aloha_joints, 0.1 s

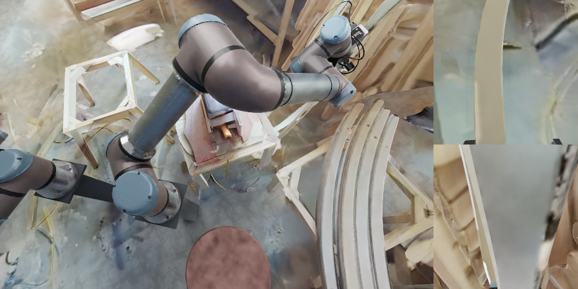R joints 39 -36 68 -158 -87 -175, 691 -839 563, 41 -42 -81, -79 -61 -9, 27. L joints 167 -11 73 -147 -109 -106, 110 904 153, 29 -14 -95, 5 -99 16, 63. Camera -30 -523 1264, 36 17 -92, 21 -97 -10
[2.909, -0.196, 1.271, -2.574, -1.904, -1.855, 0.72, 0.684, -0.636, 1.190, -2.761, -1.520, -3.051, 0.30]

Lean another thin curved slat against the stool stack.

[2.941, -0.105, 1.111, -2.464, -1.890, -1.939, 0.72, 0.644, -0.563, 1.170, -2.847, -1.497, -3.116, 0.00]
